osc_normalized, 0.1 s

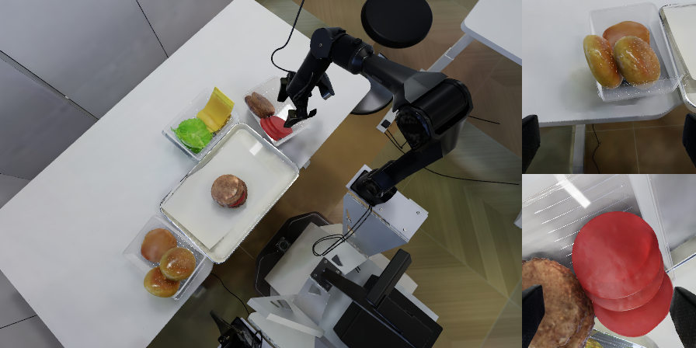R 329 -256 92, 9 41 -91, -78 60 19, 88. L 94 293 155, 80 4 -60, 0 -100 -7, 100. Camera 143 42 745, 16 -17 -97, -73 -68 0

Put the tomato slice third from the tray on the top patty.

[-0.001, 0.003, -0.019, 0.019, 0.013, -0.011, -0.77, 0.000, 0.000, 0.000, 0.000, 0.000, 0.000, -1.00]
